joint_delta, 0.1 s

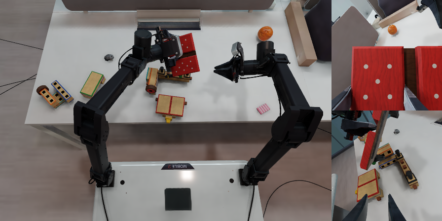R joints -3 107 91 -53 -67 -43, 410 -167 207, 18 91 -36, 85 -33 -41, 29. L joints -24 110 94 -3 33 51, 492 -5 254, 51 -81 -29, -76 -26 -60, 67. Camera -42 57 907, 36 -1 -93, -1 -100 1

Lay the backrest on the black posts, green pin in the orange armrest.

R466472438519523380501 L489528558422452420459
